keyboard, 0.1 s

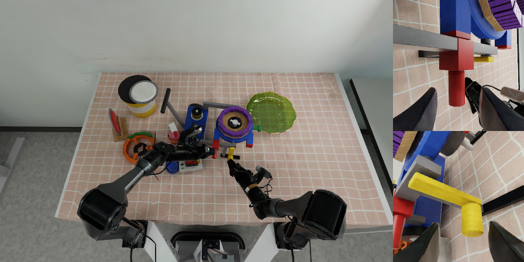R 141 866 298, -37 39 85, 62 78 -9, 45. L 32 801 324, 77 60 23, 63 -77 -11, 39. Camera 947, -2 88 47, 100 2 0

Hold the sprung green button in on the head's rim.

R> d7 r10 s9 i1 L> a2 r14 w3 i3 e2 j1
